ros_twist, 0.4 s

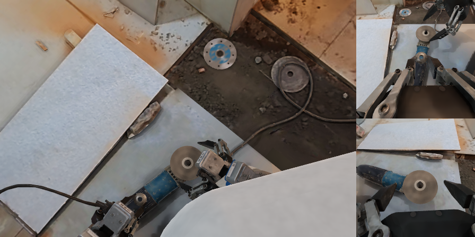R 243 -3 96, 49 51 -71, 72 -69 0, 101. L 180 124 157, 43 -56 -71, -79 -61 0, 27. Camera 98 57 1190, 22 -6 -97, -25 -97 0

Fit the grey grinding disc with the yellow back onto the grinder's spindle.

right_twist: {linear: {x: 0.034, y: -0.071, z: 0.082}, angular: {x: 0.02, y: 0.01, z: -0.34}}
right_gripper: {position: 0.101}
left_twist: {linear: {x: 0.010, y: -0.019, z: -0.005}, angular: {x: 0.00, y: 0.00, z: 0.00}}
left_gripper: {position: 0.000}
